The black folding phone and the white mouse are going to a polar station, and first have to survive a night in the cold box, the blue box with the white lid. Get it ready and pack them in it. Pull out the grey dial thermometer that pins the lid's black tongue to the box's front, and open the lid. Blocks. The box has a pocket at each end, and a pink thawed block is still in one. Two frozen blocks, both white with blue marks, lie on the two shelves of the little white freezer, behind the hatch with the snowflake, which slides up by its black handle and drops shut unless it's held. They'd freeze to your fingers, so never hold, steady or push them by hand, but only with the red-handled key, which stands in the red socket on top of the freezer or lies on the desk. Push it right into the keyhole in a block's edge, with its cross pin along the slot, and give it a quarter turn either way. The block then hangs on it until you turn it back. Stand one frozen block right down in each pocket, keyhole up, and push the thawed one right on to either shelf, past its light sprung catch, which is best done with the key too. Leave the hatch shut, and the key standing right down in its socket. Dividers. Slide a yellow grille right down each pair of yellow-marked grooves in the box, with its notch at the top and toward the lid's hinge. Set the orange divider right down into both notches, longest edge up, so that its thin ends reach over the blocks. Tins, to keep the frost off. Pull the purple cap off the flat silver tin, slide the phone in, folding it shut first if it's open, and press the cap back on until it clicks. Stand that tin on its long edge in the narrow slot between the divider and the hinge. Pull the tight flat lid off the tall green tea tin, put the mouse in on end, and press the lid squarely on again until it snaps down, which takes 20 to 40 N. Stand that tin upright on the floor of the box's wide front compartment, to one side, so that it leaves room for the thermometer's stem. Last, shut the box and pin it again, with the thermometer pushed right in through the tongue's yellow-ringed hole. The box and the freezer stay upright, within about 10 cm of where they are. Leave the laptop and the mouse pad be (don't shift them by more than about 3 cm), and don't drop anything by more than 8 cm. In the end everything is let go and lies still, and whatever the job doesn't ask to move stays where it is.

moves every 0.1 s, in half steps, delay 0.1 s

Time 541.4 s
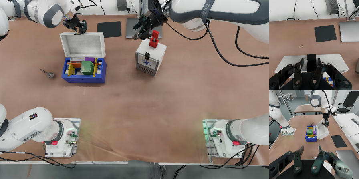C572 R495639367429570500503503600059e621571281 L404684413499597523600502497055e366576294

L505508522
L505508515
L502504508
hold
hold
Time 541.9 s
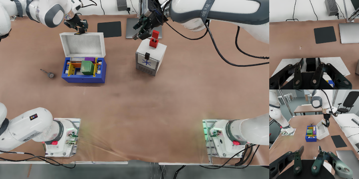C572 R495639367429570500503503600059e621571281 L405686416500597524600500497055e365578296

L499496498
L499496496
L499496496
L497496497
L497496497
L497496497
L497496497
L497496497
L497496497501500502460
L497498497500500500460
L496500495500500500460
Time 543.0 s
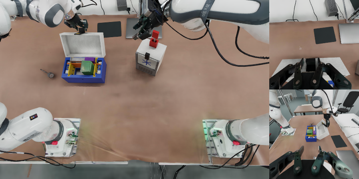C572 R495639367429570500503503600059e621571281 L405685416500597524600500497045e365578296

L498502494500500500463
L498502494500500500463
L498502494500500500463
L498502494
L498502494
L498502494
L498502494
L498502494
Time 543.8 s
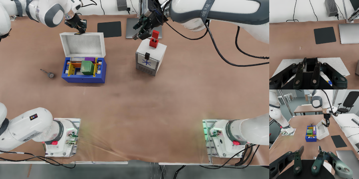C572 R495639367429570500503503600059e621571281 L405685416500597525600501497036e365578296

L498502494
L498502494
L499502496
L499502496
L499504496
L499504496
L499502496
L499504496
L499502496
L499502496
L499502496
L499502496
L499480475496500501490
L497456457494500500490
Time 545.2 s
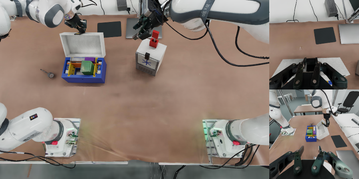C572 R495639367429570500503503600059e621571281 L405685416500597525600501497036e366577295

L497438436492500500490
L497426421492500502490
L496428411492500502490
L496432407493500504490
L498440404495500504490
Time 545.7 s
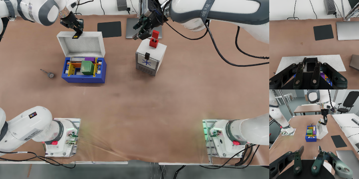C572 R495639367429570500503503600059e621571281 L404675406501598520600499497037e371571284

L498448404495498504490
L498464432
L499470429497500503490
L498472425
L499478444
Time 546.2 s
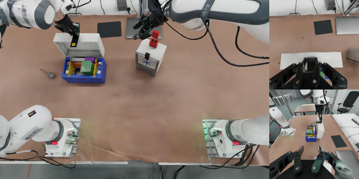C572 R495639367429570500503503600059e621571281 L404668390500599517600501498036e384566267

L499482435496502501490
L500484425
L499488442
L500492431496502501490
L499496423
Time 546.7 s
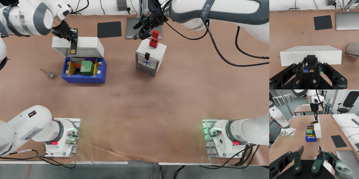C572 R495639367429570500503503600059e621571281 L403666378500599515600501498036e394566254

L500496439496502499490
L500502433
L500506425496502499490
L499504444
L499510437
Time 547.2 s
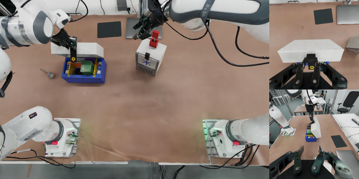C572 R495639367429570500503503600059e621571281 L403668365499599511600501498036e399567243

L500516433497502499490
L500510448e495508451
L499518444e493508450
L500524439497504499490
L500516458
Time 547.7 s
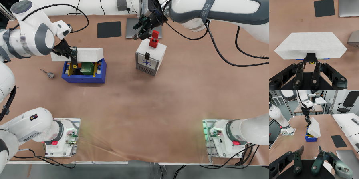C572 R495639367429570500503503600059e621571281 L403673353499600507600501498036e402570234

L499524456
L500530452502504499490
L500520466
L499528465502506499490
L499536463502506499490
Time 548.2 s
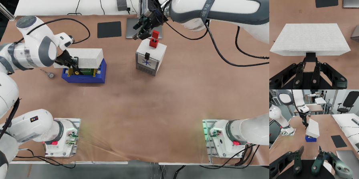C572 R495639367429570500503503600059e621571281 L402681342499600503600501499036e402571229

L501524475502506499490
L500536473502506499490
L500544473502506499490
L502552474500508500490
L503556476501508502490
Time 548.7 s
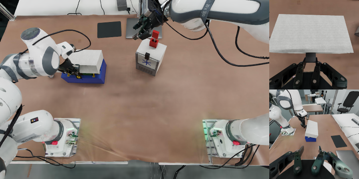C572 R495639367429570500503503600059e621571281 L401690335500600501600500500035e401572227

L504552484501508502490
L506548492498508501490
L508544498498508501490
L509540501497508499490
L511530507499508498490
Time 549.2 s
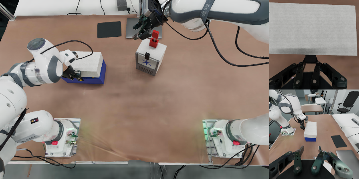C572 R495639367429570500503503600059e621571281 L400699330499600500600501500035e401571228

L511526509500508500490
L512522511502506499490
L512522513502506499490
L512522513502506499490
L512522513502506499490
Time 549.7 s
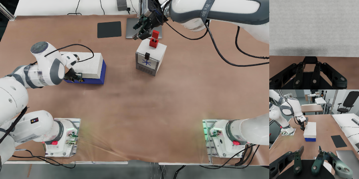C572 R495639367429570500503503600059e621571281 L400703329499600499600501500035e400570232

L513524515500506500490
L513520515
L514514517
L512508517
L512508517
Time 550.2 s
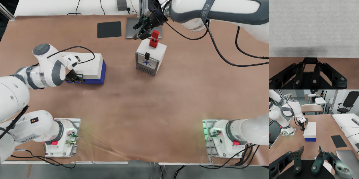C572 R495639367429570500503503600059e621571281 L400706328498600499600502499035e399569234

L512508517
L512508517
L512508517
L512508517
L512508517
L512508517
L512508517
L512508517
L512508517
L512508517
L512500517501506497526
L512492517501506497526
L512492517501506497526
L515490521501506497518
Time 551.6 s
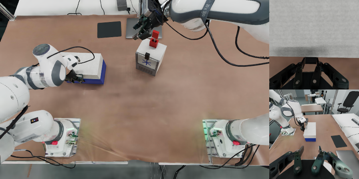C572 R495639367429570500503503600059e621571281 L399706327498600498600502500049e399569234

L523484526503508497506
L527482532505508496500
L527482532505508496500
L527482532505508496500
L526482530505508496500
L522486525503506497500
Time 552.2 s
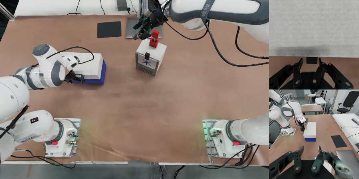C572 R495639367429570500503503600059e621571281 L399706328498600498600502499061e399569234

L517494514
L512500505
L508506498
L503506497
L501506497
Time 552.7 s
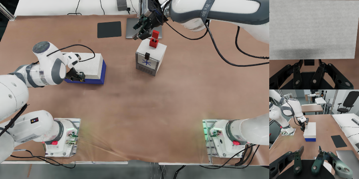C572 R495639367429570500503503600059e621571281 L402704331499600500600501496061e399569235

hold
hold
hold
hold
hold
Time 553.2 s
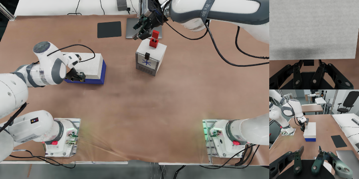C572 R495639367429570500503503600059e621571281 L402705330500600499600500497061e398568236

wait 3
L500464500
L500428500
L482398516499490503500
L463378535497482505500
L445392546497474505500
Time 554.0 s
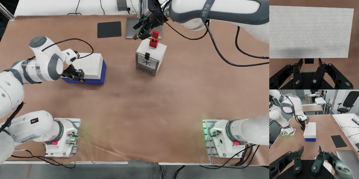C572 R495639367429570500503503600059e621571281 L402697333501600498600499499061e398569233

L435416554495470504500
L432438557492468502500
L450462541490476501500
L455472543489476499500
L457476549489476499500
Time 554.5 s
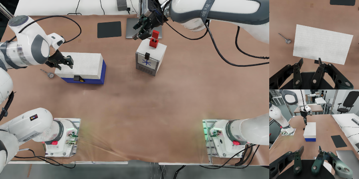C572 R495639367429570500503503600059e621571281 L390683343498600497598503517061e401569235

L449474558489474499500
L462480547489480497500
L461484550491480497500
L458488553491478499500
L449488558492476500500
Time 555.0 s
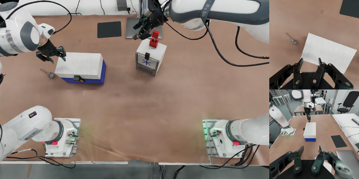C572 R495639367429570500503503600059e621571281 L380679352497600494595505532061e397567246

L462492545492482500500
L460498548494482500500
L455504550494480502500
L446508555497478503500
L460506546496484501500
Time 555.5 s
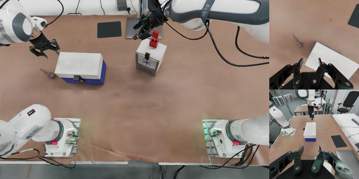C572 R495639367429570500503503600059e621571281 L368678361495600492589508545061e389565257

L457516549499484503500
L452524548502482506500
L443530553504480507500
L459524542503486503500
L458532534504486505500
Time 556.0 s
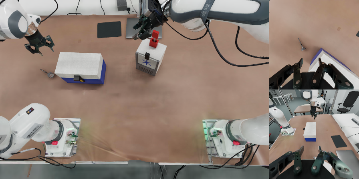C572 R495639367429570500503503600059e621571281 L356682369490599492581513557061e380565266

L453540529505484511500
L444548528507482515500
L460540521505486509500
L464548505507486510500
L461554489511484515500
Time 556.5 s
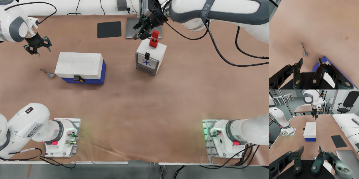C572 R495639367429570500503503600059e621571281 L346690374483598494574517566061e371567273

L455562476514480519500
L468564449518480517500
L480560429521480514500
L488554414523482514500
L496536401525482513500
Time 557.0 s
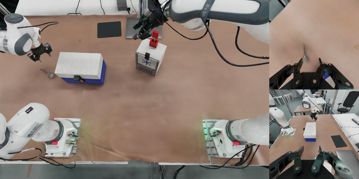C572 R495639367429570500503503600059e621571281 L340703370474597502563515576061e367567274

L500520391527482513500
L500506393526484511500
L494496406523486512500
L484504429516490512500
L475512453512492511500
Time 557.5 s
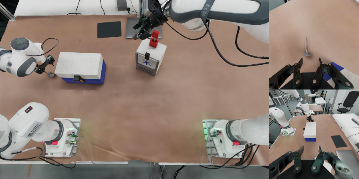C572 R495639367429570500503503600059e621571281 L343711356472595515555503583061e373565269

L477520472506494506500
L480524483505496503500
L488526489
L492526496
L495522504
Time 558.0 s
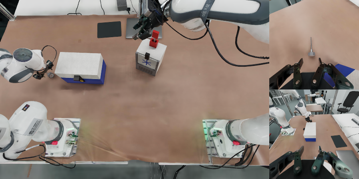C572 R495639367429570500503503600059e621571281 L340715350467593519553502585061e371565269

L494520506502498499500
L489518505
L487516504
L486510502
L484504503
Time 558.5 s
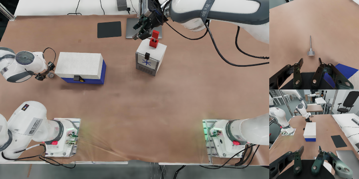C572 R495639367429570500503503600059e621571281 L341718350469593520553499585061e365567271

L484500503
L484498501
L484498501
L487498500
L492500500
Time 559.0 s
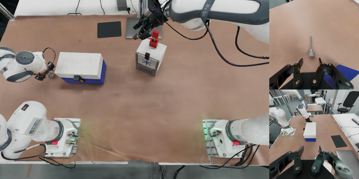C572 R495639367429570500503503600059e621571281 L339719350468593519552500585061e363567271

L498500501
hold
L504500501
hold
hold
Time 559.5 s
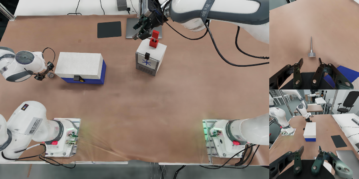C572 R495639367429570500503503600059e621571281 L339719350468593519552500585061e363567272

hold
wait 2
L493520504
L486536509502498499500
L488538510
L491544513500496494500
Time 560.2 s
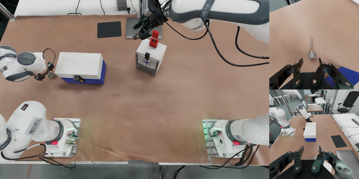C572 R495639367429570500503503600059e621571281 L337720350466592520552501585061e360568273

L491546511498498494500
L490540509
L492536509
L494530508
L495526506
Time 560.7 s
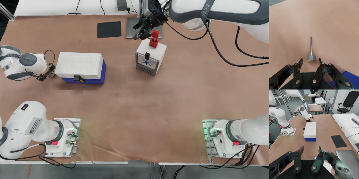C572 R495639367429570500503503600059e621571281 L335727352467593519551501586061e349572276

L495522506
L497522505
L497522505
L499520503
L503516501
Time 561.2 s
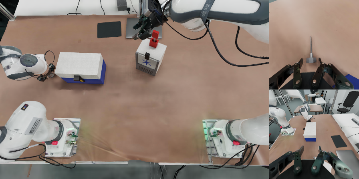C572 R495639367429570500503503600059e621571281 L334730353468593519551500586061e344575278

L504510501
L504506501
L502504499
hold
hold
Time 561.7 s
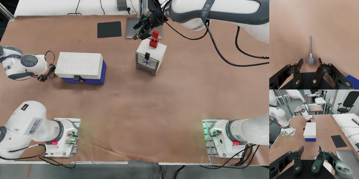C572 R495639367429570500503503600059e621571281 L334731353468593519551500586061e343576279

hold
hold
hold
hold
hold
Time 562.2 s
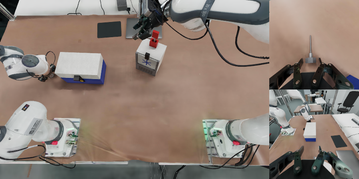C572 R495639367429570500503503600059e621571281 L334732353468593519551500586061e343576280

L500498500502500499460
L500498500502500499460
L500498500500500500460
L500498500499500498460
L502498499499500498460
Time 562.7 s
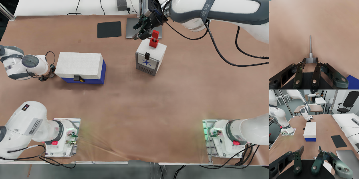C572 R495639367429570500503503600059e621571281 L334732353468593519551500586040e343576280

L502498499499500498460
L502498499499500498460
hold
hold
hold
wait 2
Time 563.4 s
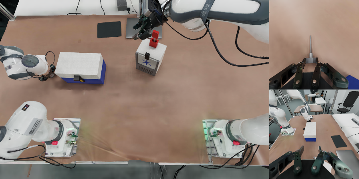C572 R495639367429570500503503600059e621571281 L334732353468593519551500586040e343576280

hold
hold
hold
hold
hold
